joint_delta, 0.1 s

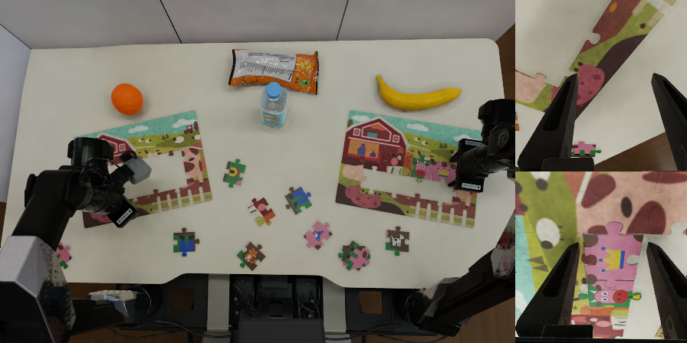R joints -14 116 -82 58 0 87, 305 -400 18, 0 0 -100, -99 17 0, 54. L joints -1 98 -69 62 0 44, 223 329 65, 0 0 -100, -69 -72 1, 59. Camera 147 -2 849, 19 5 -98, 1 -100 -5

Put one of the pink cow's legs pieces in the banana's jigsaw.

R508486497517500485505 L500500500500500500499
